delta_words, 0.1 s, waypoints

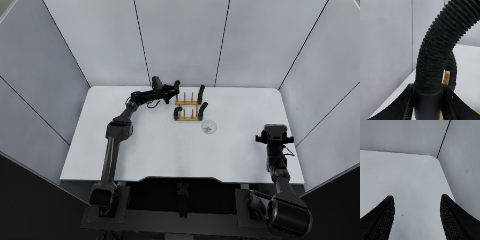R 387 841 484, 21 34 92, 97 -19 -15, 46. L -38 936 785, 94 7 33, 33 -2 -94, 28. Camera 1059, -2 85 53, 100 2 0

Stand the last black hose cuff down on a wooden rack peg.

R right 1 down 1 tipaway 0 close 1 L right 1 down 57 away 1 tipnear 2 tipleft 1 close 11
